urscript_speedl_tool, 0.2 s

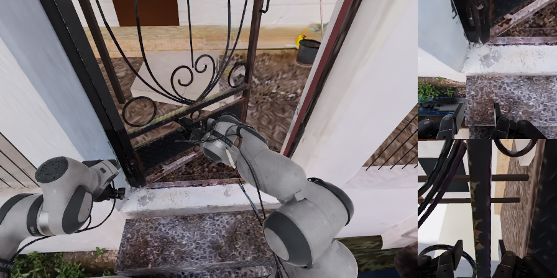R -151 621 711, -78 0 62, -1 100 -2, 55. L -365 697 366, -2 95 31, 100 0 6, 47. Camera 1122, 0 71 70, 100 0 0

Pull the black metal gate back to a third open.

speedl(in_tool([-0.001, -0.004, 0.001, 0.00, 0.00, 0.00]), a=5) # right
rq_move(100) # right
speedl(in_tool([0.000, 0.000, 0.000, 0.00, 0.00, 0.00]), a=5) # left
rq_move(122) # left
